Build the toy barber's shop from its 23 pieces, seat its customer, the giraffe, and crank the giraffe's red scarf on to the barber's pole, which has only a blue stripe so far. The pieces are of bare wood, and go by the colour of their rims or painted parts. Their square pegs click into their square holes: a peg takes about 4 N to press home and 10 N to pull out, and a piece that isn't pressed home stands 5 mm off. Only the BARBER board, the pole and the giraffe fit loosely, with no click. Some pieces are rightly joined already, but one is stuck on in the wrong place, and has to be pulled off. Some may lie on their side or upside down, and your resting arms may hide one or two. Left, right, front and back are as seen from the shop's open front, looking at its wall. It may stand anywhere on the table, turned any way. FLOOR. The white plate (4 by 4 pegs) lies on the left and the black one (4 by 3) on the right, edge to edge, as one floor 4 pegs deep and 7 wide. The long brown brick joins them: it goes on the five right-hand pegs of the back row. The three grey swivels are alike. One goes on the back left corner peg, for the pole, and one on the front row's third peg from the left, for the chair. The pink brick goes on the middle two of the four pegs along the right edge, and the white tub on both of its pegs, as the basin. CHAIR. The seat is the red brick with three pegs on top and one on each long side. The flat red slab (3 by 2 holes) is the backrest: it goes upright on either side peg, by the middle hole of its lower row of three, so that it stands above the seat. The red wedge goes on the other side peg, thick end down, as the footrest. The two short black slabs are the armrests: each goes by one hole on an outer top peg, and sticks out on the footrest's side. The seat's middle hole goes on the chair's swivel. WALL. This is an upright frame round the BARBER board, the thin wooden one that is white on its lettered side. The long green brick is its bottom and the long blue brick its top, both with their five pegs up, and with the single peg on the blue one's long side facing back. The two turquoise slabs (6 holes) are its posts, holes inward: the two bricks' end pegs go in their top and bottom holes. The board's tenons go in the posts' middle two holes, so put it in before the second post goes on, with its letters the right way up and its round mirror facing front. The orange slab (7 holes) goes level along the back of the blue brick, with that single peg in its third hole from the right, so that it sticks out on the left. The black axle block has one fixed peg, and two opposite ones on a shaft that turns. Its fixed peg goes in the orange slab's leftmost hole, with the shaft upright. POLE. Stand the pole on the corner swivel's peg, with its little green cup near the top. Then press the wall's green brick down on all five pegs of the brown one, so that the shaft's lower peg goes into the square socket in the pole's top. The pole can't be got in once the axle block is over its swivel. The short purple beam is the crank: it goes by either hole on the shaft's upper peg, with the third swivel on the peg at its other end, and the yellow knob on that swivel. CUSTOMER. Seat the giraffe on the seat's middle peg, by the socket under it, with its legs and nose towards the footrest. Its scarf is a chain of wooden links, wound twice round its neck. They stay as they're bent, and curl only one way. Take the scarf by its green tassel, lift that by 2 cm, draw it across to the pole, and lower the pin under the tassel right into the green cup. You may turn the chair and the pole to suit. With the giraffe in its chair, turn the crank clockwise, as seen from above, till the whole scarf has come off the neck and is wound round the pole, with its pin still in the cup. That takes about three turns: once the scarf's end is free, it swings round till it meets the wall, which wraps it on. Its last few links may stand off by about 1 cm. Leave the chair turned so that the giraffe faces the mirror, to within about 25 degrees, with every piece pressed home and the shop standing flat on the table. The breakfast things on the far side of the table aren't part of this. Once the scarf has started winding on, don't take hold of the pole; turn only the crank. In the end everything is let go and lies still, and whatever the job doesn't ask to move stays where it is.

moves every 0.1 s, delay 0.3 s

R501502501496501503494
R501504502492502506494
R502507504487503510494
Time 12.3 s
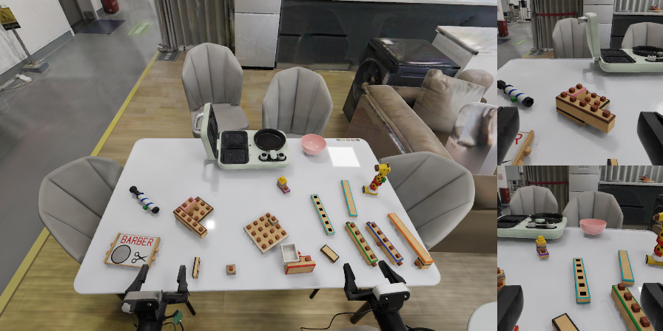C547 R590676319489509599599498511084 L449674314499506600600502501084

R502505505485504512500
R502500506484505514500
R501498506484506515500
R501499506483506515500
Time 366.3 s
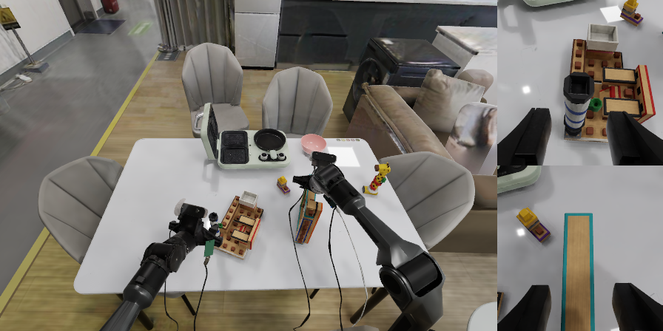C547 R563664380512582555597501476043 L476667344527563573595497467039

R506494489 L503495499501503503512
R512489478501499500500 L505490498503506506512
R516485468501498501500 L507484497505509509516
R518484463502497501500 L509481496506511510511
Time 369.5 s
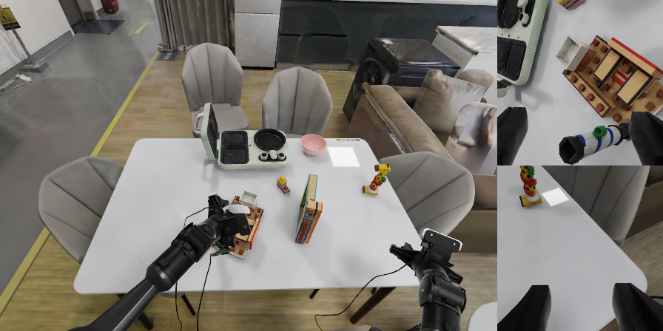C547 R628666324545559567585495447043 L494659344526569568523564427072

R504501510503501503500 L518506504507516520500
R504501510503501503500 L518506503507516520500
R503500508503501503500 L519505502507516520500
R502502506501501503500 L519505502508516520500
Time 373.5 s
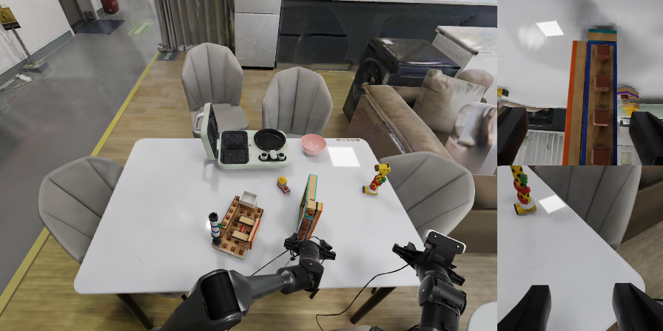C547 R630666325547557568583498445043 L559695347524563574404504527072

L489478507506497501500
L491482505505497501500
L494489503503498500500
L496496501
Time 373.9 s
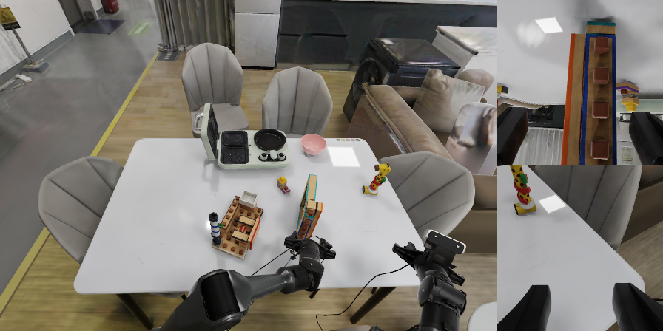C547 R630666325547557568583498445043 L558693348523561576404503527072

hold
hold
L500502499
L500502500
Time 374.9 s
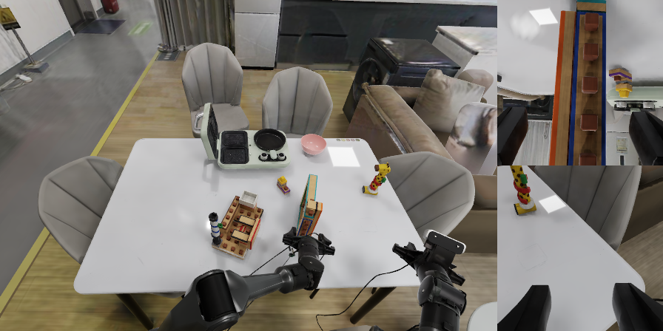C547 R630666325547557568583498445043 L557689349521558579403501525072

L509513515
L508509514
L508507511
L507506510
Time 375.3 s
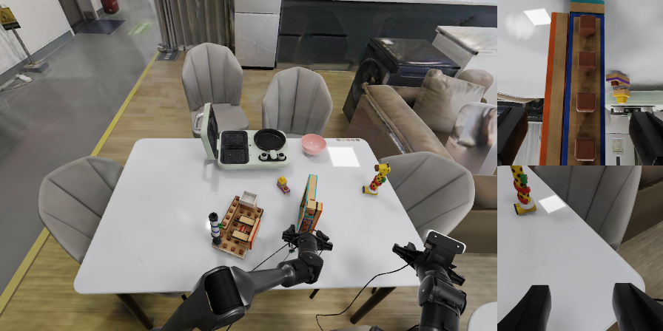C547 R630666325547557568583498445043 L557694355519558579403501522072

L507505509
L507505508
L507505508
L507504508
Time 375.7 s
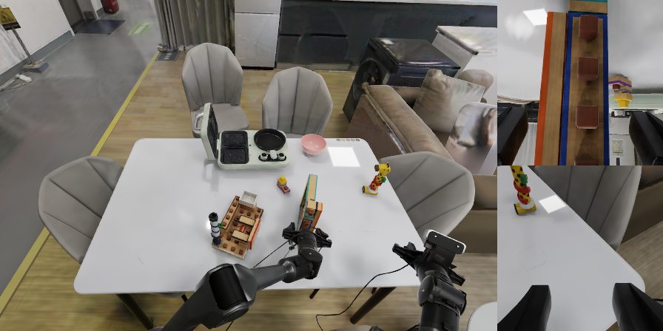C547 R630666325547557568583498445043 L558697358519558579403500522072

L506502506
L505501503
L505500502500502499462
L505500501500502499462
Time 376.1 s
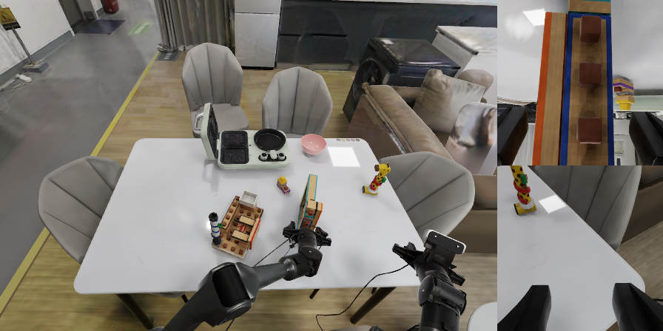C547 R630666325547557568583498445043 L558698360519558579403500523072

L505500501500502499477
L503500502500501499487
L503500501500501499487
L503500501500501499487
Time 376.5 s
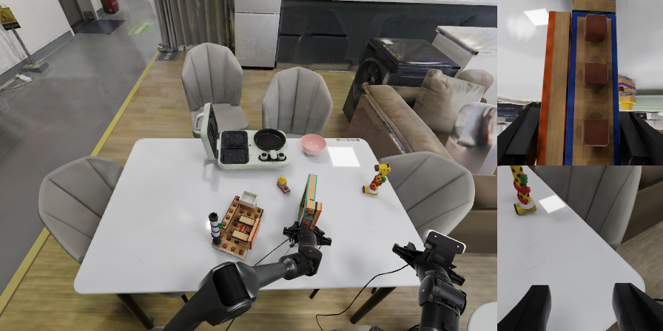C547 R630666325547557568583498445043 L559698360519558579403500523048

L504500500
L503500500
hold
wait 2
L501486500501500499490
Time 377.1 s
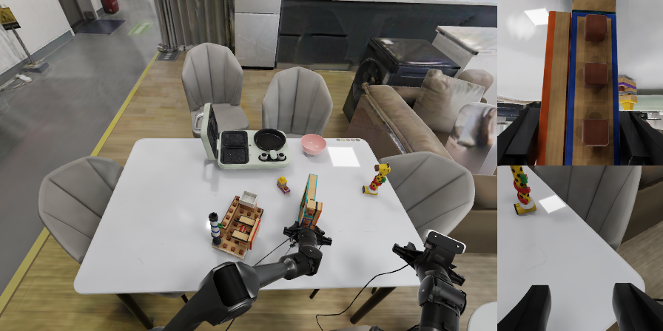C547 R630666325547557568583498445043 L559698361519558579403500524048

L502472501502500498490
L499463503501499497490
L494455505501497495490
L486450508500492492490
L480446512499488488490
L474446515499484485490
L470448518498483483490
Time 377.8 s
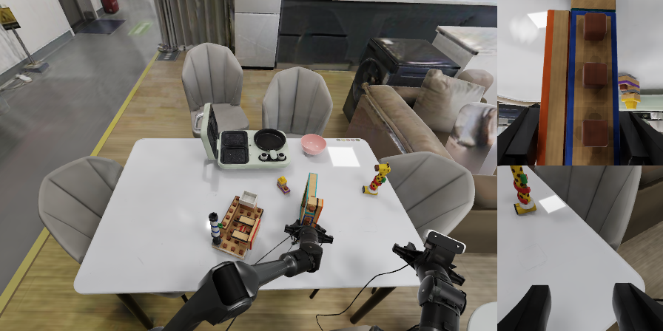C547 R630666325547557568583498445043 L560695361520560578403502524048

L469450517498482481490
L470451516498482480490
L471452514498482479490
L472452512498483479490
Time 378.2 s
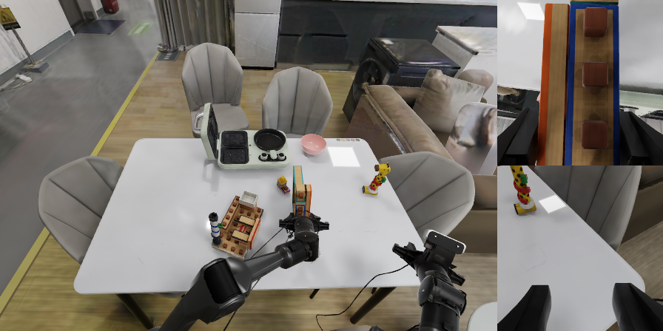C547 R630666325547557568583498445043 L551686366514561578401516504047

L473453510498483479490
L473453509498484479490
L473454508499484479490
L473455507499484479490
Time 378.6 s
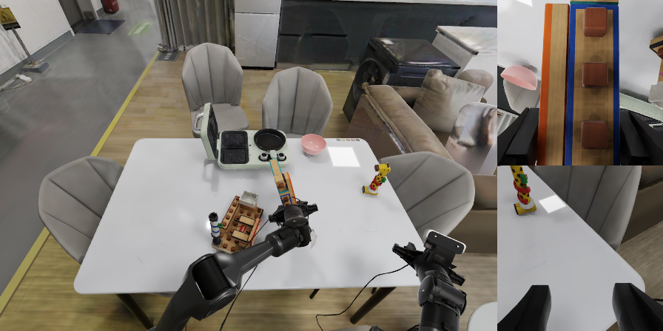C547 R630666325547557568583498445043 L542679370508563577406531484047

L473456506499485479490
L473456505499485479490
L474457504500485479490
L475457503500485478490
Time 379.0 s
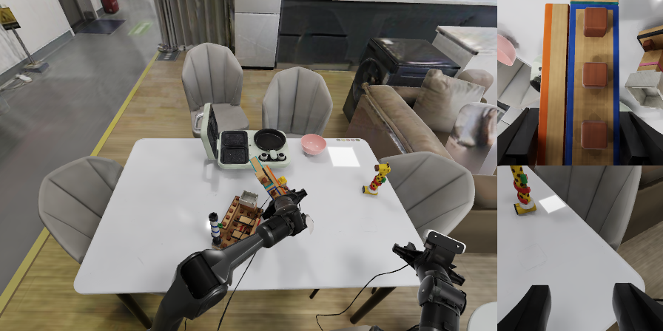C547 R630666325547557568583498445043 L534672373504565576419546464047

L476458502500486478490
L477458501500486478490
L478459500500486478490
L478460500500486477490
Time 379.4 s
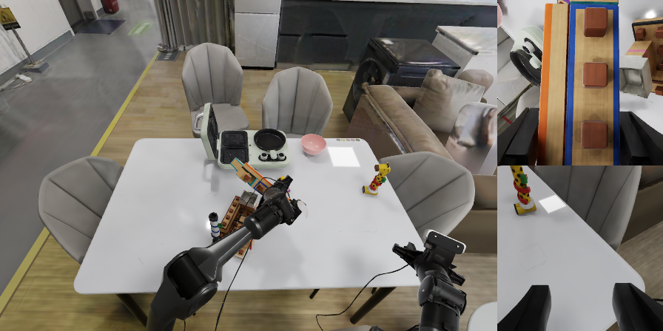C547 R630666325547557568583498445043 L523664374500568573441559445047

L479460498501487477490
L480461498501487477490
L482463498501487477490
L484467500501487477490
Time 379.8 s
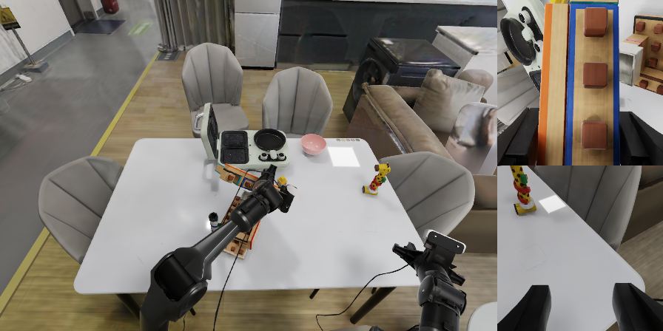C547 R630666325547557568583498445043 L515657374500571571462565435047

L487474503500487478490
L489480506499487478490
L491485509499487478490
L493488511499487478490
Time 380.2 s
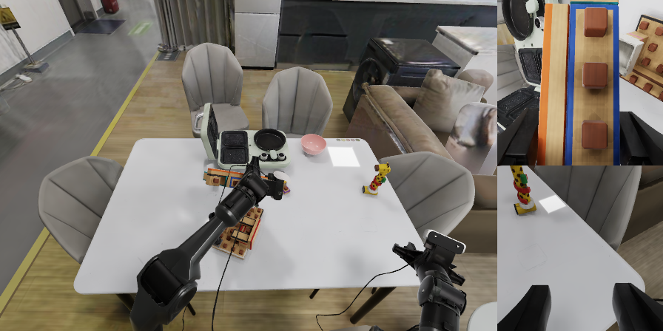C547 R630666325547557568583498445043 L507651373500573568489568427047

L494489513499487478490
L495491514499487478490
L496493515498487478490
L497495515498487478490
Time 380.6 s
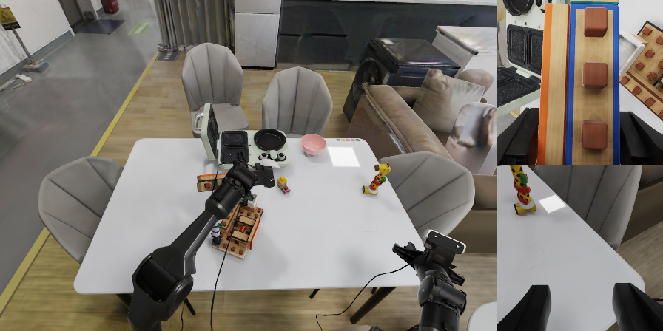C547 R630666325547557568583498445043 L501651375501577564516563424047

L498494514498487478490
L498492514499487478490
L498491514499486477490
L497490514499486477490
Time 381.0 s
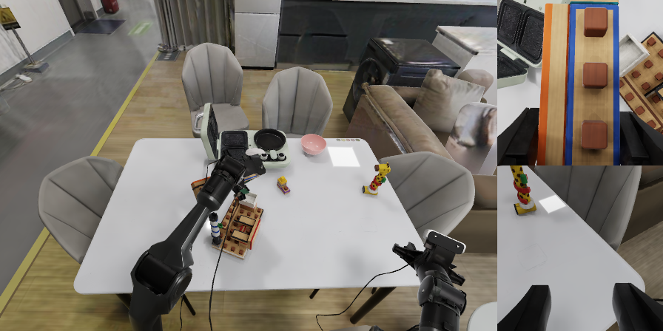C547 R630666325547557568583498445043 L496652379503580560541554426047

L497490514499486477490
L498489514500486477490
L498488515500486477490
L499487514500486477490
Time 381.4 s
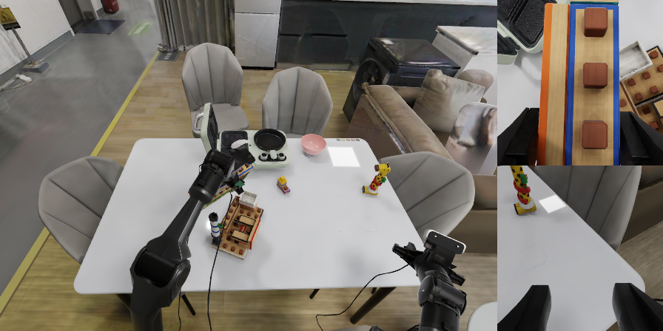C547 R630666325547557568583498445043 L490654382506583556563540434047

L504486511502491482490
L505486510502493483490
L505485510503493483490
L506485509503493483490
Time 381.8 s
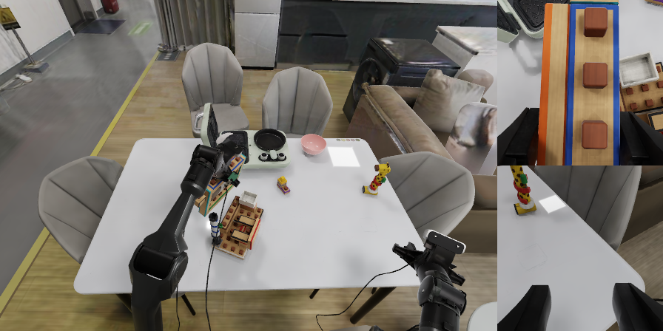C547 R630666325547557568583498445043 L485655385509584553580526446047

L507485507503495485490
L508485506503494484490
L509485506502493482490
L513486503503494483490
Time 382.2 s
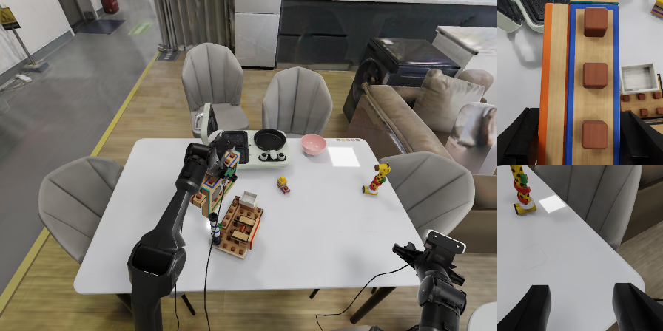C547 R630666325547557568583498445043 L482656387511584553588516455047

L516487500503496486490
L517487500504498489490
L516483502506500490490
L516480503507501490490
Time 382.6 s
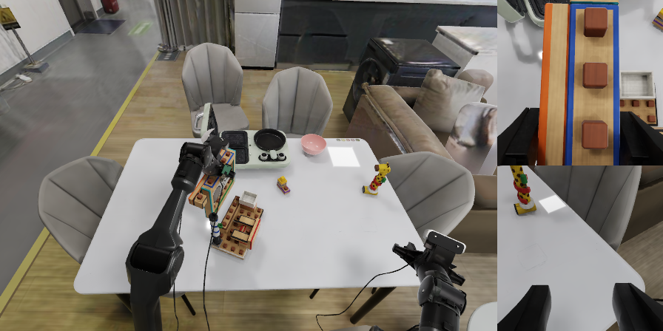C547 R630666325547557568583498445043 L481657387514585551593507464047

L516479503508502491490
L516479503508502491490
L516479503508501491490
L514481503507501492490
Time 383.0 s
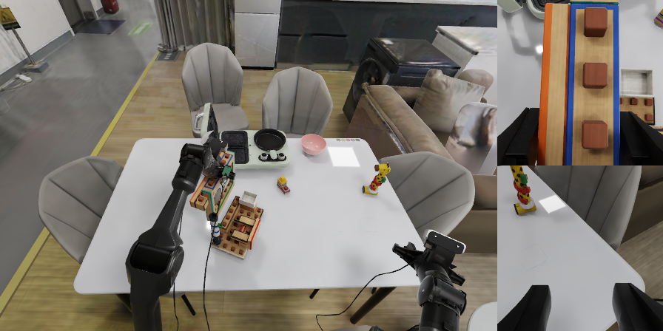C547 R630666325547557568583498445043 L480658387514586550594505466047

L510487502505501495490
L506493501502501497490
L503498500
hold
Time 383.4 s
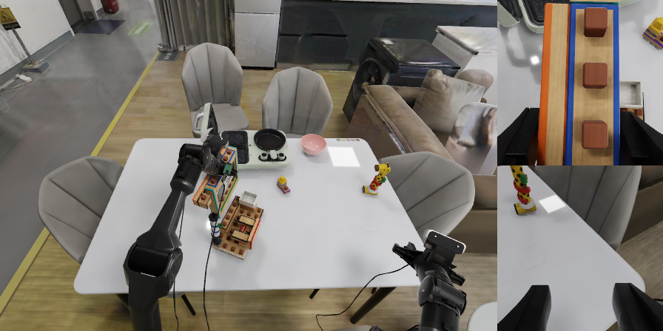C547 R630666325547557568583498445043 L483654388519582555594502465047

hold
hold
hold
L501501499
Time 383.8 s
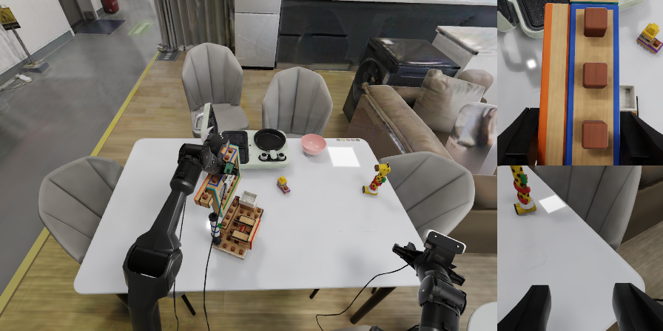C547 R630666325547557568583498445043 L484653388521581555594500465047

L503502497499500501490
L505508494497501502490
L505512493495501503490
L502512494495500503490
L500514494495499504490
L499516495495499504490
L499517495494500504490
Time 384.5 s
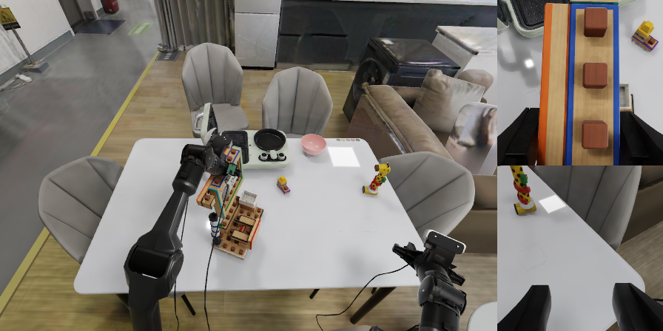C547 R630666325547557568583498445043 L487653387521581554593500463047

L499517495494500504490
L499517496494500504490
L499518496494499504490
L499518496495499504490
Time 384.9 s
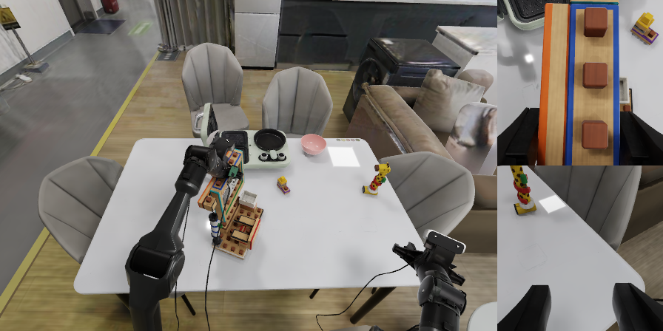C547 R630666325547557568583498445043 L488655385520583552593500463047

L498515497495499504490
L497513498496499504490
L496511498497499503490
L496510499497499503490
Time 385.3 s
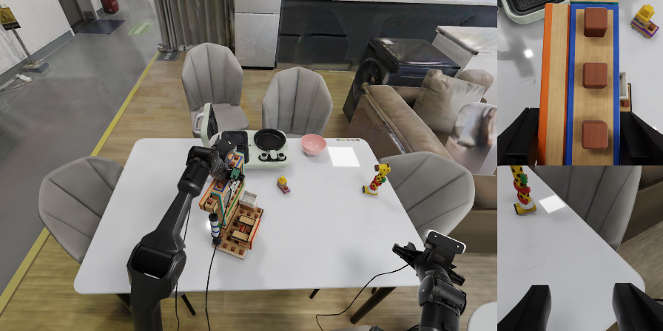C547 R630666325547557568583498445043 L489657384519585549593501463047

L496510499497499503490
L496508499497499503490
L496508499497500502490
L497506499
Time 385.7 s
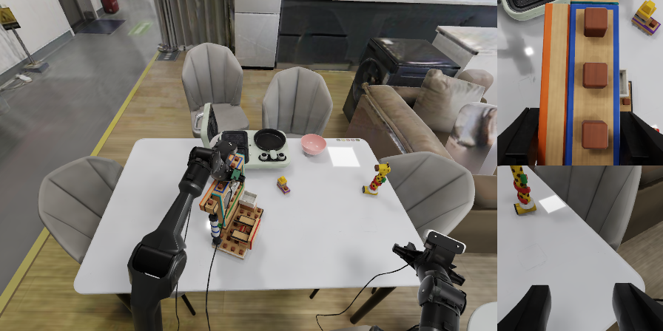C547 R630666325547557568583498445043 L489658384518585549593501463047

L498503500
hold
hold
hold
